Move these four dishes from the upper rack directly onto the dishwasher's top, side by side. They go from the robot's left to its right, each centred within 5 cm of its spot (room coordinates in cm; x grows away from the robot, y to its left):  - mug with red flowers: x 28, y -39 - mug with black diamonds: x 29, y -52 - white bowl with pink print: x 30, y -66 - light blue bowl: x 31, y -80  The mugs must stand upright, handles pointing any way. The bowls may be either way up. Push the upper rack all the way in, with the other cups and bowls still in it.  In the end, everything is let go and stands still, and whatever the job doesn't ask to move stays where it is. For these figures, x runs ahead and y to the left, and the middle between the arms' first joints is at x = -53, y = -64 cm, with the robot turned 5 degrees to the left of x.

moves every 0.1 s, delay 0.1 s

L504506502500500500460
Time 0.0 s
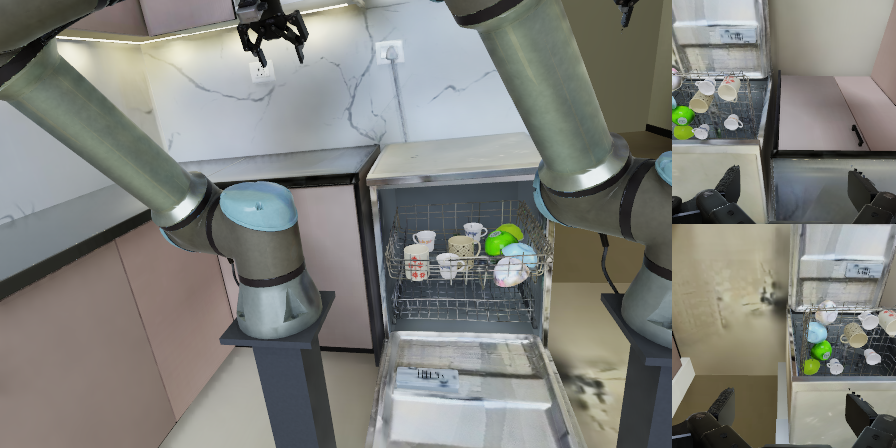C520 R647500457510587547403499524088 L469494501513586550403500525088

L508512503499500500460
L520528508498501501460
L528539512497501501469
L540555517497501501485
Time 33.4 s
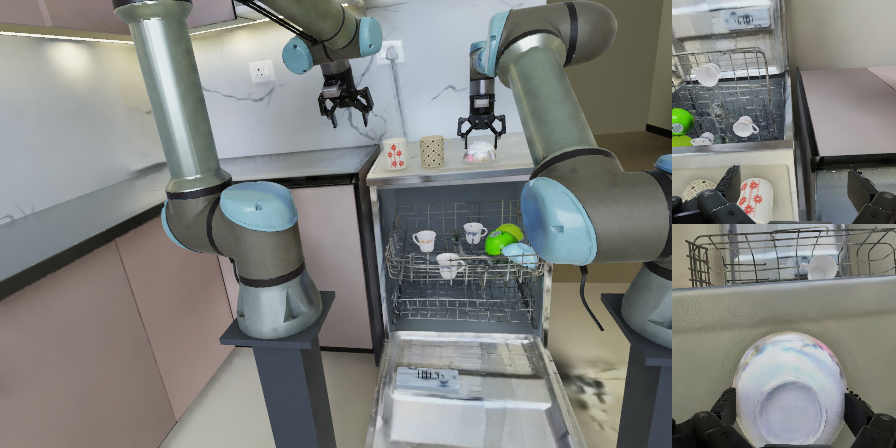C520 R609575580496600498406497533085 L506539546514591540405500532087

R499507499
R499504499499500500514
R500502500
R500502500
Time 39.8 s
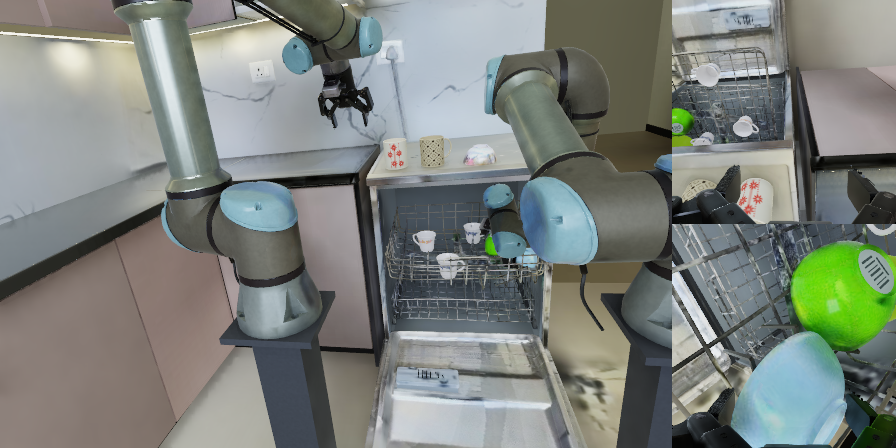C520 R629657545540581544556441558088 L506539546514591540405500532087

R501501500500500500460
R501500500500500500460
R500500500500500500460
R500501499499500501460
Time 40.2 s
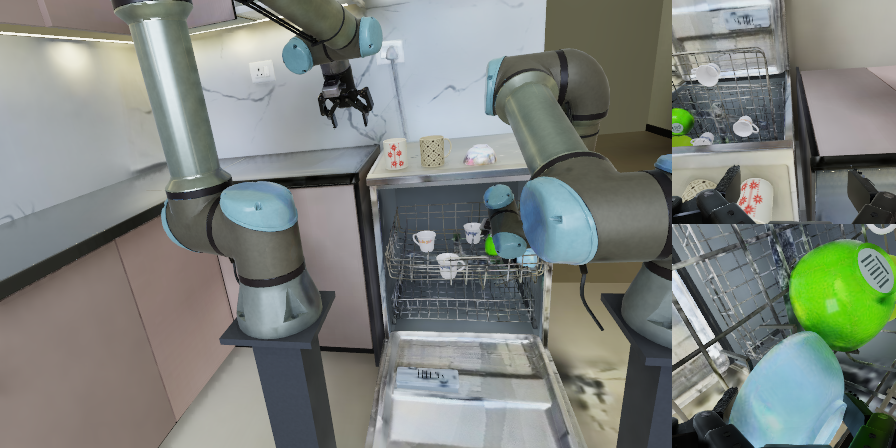C520 R629657545540580544556441558083 L506539546514591540405500532087

R500501499499500501460
R500501499499500501460
hold
hold
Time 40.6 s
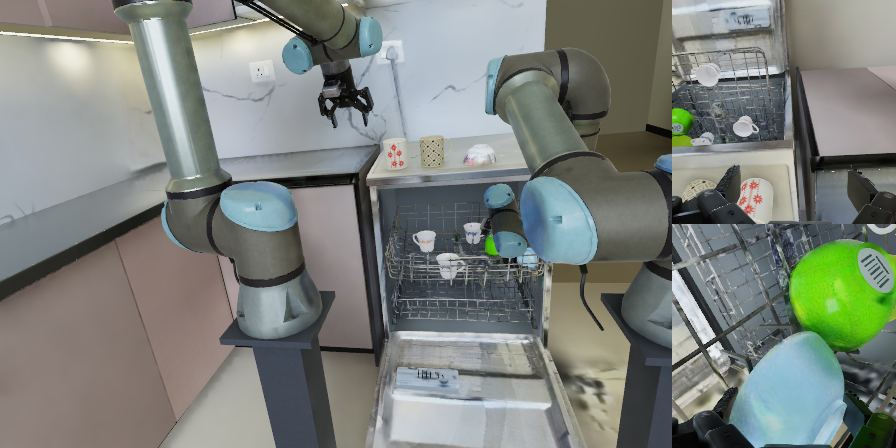C520 R629657545539581544557441558083 L506539546514591540405500532087

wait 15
R497497498
R494493497
R489486496
R487481498
R487476498
R489475499
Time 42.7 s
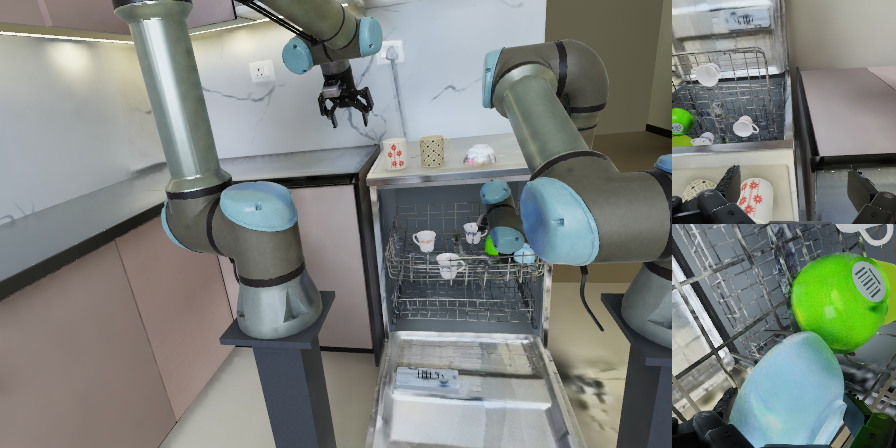C520 R626652544539581543557442558083 L506539546514591540405500532087

R491467500
R492462501
R494466502
R496477502
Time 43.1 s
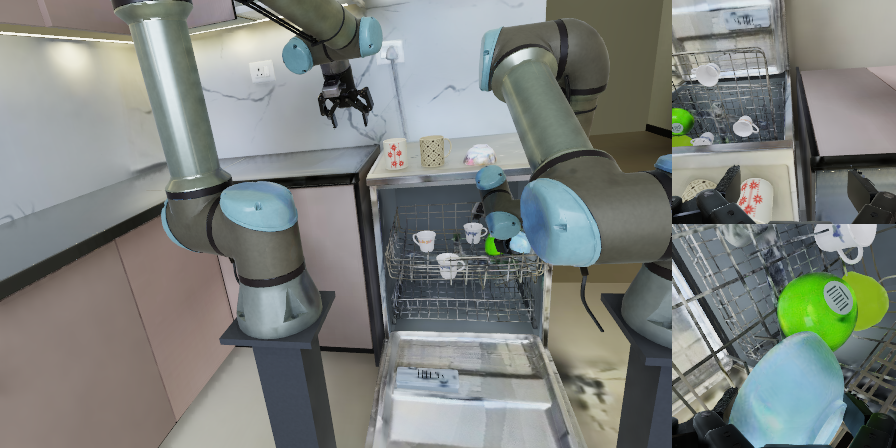C520 R622641544539581543557442558083 L506539546514591540405500532087

R498489501
R499494500
R500498500
hold
